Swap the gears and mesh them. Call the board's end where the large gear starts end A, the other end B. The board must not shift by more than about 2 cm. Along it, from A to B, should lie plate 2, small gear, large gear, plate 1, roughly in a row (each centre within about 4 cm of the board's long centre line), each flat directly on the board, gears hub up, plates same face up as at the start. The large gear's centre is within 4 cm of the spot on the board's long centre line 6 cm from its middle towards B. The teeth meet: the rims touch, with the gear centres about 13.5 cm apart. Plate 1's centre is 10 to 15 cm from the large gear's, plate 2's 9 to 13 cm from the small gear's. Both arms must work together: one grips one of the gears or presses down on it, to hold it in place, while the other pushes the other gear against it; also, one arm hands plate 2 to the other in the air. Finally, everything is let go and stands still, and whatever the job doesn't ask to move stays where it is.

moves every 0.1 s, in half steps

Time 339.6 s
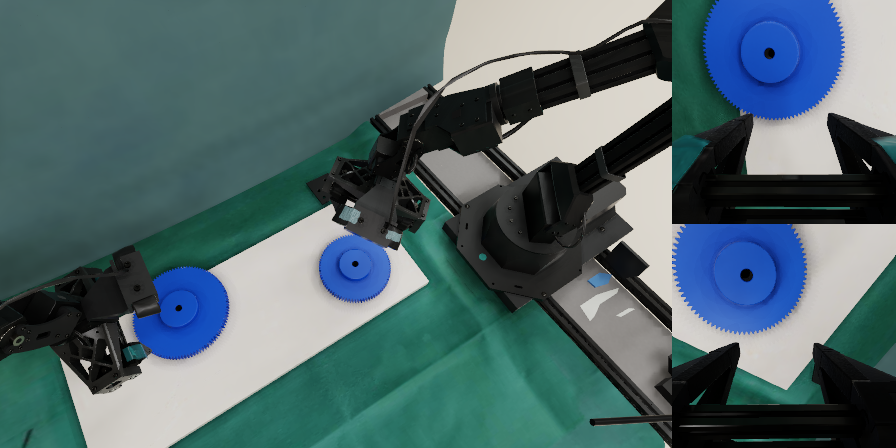C562 R515655331478597492407481533057 L434655289518597518549507413056

R545528536490480453500 L449544528465498520500
R529512523490488471500 L466520521479498511500
R512502512494496487500 L486498516492498502500
R503496505 L496486513
R496492502 L499480512
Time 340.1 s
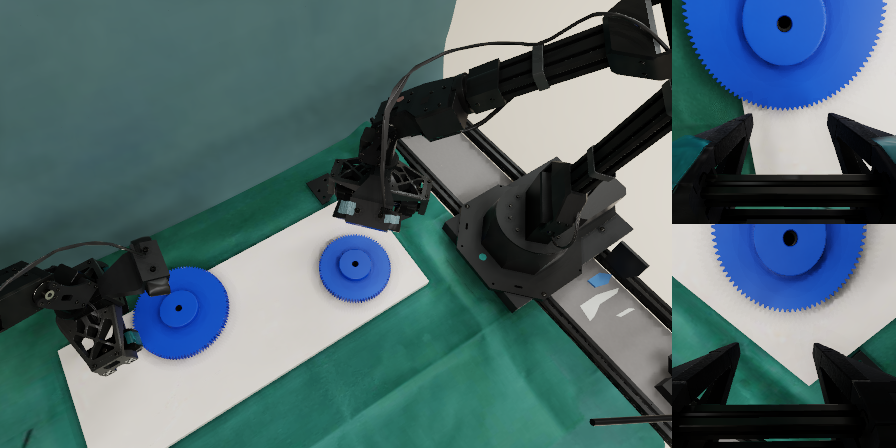C562 R520659335497599487403500526057 L428662290509600503548498413056

R495492503 L499478512505496497500
R496492502 L499480512505496497500
R495492503 L499480512
R496494502 L499484507
R496494502 L500488504
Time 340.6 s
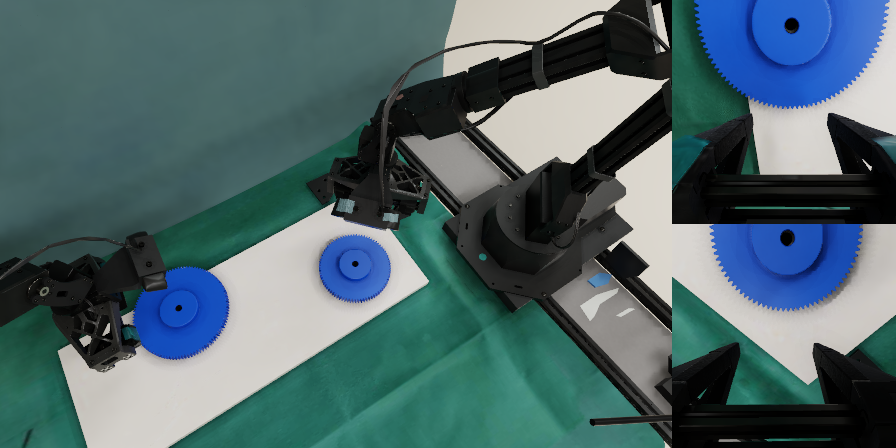C562 R520658335496599487403500526057 L428660292510599505549499413056

R498496501 L501494502
hold
hold
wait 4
R497512499 L495510494
R496524497500502500500 L488520490
